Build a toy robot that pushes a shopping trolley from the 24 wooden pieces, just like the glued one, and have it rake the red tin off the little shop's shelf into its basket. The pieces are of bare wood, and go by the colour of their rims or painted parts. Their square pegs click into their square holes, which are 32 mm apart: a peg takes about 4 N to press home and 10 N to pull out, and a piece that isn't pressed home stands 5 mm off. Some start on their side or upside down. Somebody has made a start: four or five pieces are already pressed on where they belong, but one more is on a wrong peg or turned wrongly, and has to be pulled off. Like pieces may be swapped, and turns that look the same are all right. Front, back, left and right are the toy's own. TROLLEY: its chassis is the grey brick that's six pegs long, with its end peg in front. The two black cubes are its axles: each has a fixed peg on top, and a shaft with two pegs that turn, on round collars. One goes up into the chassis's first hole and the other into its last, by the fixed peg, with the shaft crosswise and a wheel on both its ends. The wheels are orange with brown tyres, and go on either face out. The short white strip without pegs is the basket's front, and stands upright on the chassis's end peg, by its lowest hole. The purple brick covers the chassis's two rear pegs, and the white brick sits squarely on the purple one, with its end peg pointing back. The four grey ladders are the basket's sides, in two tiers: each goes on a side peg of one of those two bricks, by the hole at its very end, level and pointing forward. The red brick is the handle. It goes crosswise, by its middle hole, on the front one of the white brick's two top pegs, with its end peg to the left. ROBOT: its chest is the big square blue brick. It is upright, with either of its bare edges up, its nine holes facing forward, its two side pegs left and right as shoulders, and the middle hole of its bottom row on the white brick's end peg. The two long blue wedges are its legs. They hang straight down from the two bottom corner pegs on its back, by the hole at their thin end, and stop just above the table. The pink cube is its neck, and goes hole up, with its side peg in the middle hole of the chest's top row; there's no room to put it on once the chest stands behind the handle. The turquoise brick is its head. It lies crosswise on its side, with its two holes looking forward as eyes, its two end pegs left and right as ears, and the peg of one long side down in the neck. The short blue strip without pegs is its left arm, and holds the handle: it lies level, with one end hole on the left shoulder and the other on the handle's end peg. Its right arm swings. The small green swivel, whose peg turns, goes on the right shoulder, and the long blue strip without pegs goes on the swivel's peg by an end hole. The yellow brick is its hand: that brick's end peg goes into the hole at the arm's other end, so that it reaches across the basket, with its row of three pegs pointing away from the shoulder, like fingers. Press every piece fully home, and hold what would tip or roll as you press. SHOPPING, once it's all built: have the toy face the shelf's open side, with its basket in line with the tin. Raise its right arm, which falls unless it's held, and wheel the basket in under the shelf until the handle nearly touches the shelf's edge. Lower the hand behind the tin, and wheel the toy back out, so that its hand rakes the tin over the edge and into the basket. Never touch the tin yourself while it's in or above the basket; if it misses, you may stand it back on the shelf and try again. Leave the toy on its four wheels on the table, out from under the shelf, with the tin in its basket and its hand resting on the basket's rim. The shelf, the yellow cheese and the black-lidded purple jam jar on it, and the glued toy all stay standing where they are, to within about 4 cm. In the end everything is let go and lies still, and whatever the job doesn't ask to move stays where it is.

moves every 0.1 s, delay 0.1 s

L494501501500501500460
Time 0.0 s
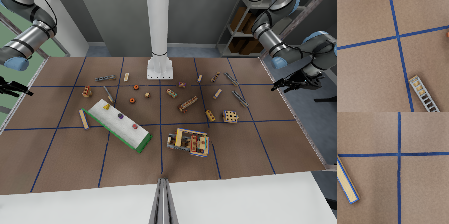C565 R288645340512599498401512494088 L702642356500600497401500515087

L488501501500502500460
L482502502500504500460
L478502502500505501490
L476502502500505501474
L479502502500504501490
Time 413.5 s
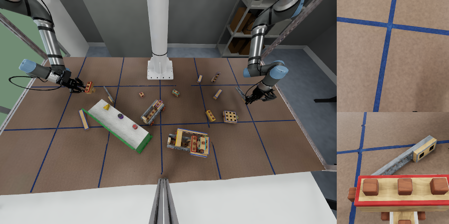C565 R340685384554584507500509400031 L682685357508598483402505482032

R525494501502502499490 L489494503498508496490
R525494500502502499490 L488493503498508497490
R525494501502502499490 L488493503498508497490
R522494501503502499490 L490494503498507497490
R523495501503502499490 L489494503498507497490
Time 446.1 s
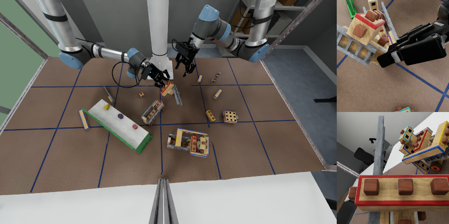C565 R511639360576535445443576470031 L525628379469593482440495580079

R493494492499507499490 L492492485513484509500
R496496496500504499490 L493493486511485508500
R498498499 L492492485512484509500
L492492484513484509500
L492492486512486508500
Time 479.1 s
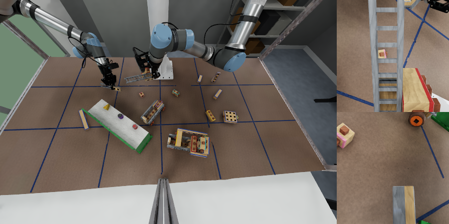C565 R400673380519580443475448419024 L477630382476592532458461582063

R515490504492490504490 L482502514499510498490
R516489504491489504490 L487501511499507499490
R519488505491489503490 L491501507499504499490
R520486505490488504490 L495500504
R520487505490488503490 L497500502
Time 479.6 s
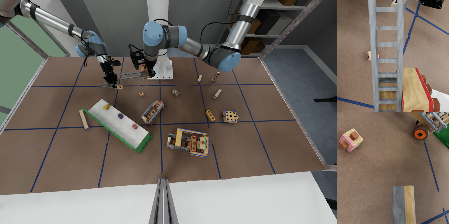C565 R404670381522575438486440422024 L473631386480592533464462585063

R521486506490488504490 L498500501
R521486506490488504490
R522486506490488504490
R521486506490488504490
R522486506490488504490
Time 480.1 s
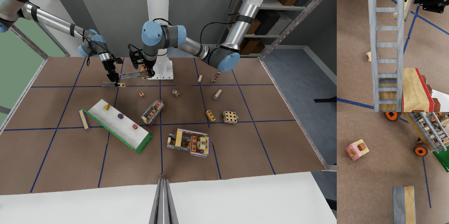C565 R410666383527570434499431427024 L472631386481592533464462585063

R522486506490488504490
R522486506490488504490
R522487506490487504490
R521487506490488504490
R522487506490488504490
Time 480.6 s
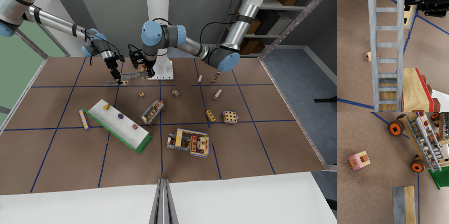C565 R417662384533564430511424436024 L472631386481593533464462585063

R522487506490488504490
R522487506490488504490
R518489505492490503490
R517489505492490503490
R518489505492491503490
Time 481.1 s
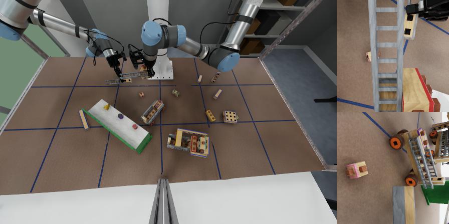C565 R423659386539559429522419445024 L472631386481593533464462585063

R519488505491490503490
R520488506491490503490
R519488505492491503490
R519488506492491503490
R518488505493491503490
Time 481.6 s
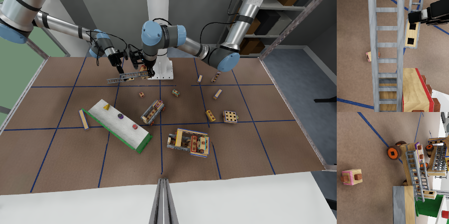C565 R428655387544554428530416455024 L472631386481593533464462585063

R518488505493491503490
R517489505493492503490
R517489505494492503490
R515490505494493502490
R514491504495494502490
